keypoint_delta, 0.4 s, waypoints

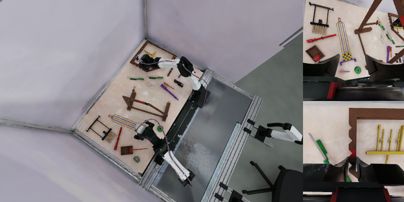R -70 1243 693, -56 75 36, 54 0 84, 25. L -65 1075 115, -63 51 58, 56 -22 80, 89. Camera 1298, 1 96 28, 100 -1 0

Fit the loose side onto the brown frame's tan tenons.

R498478503506491527478490485 L500500500
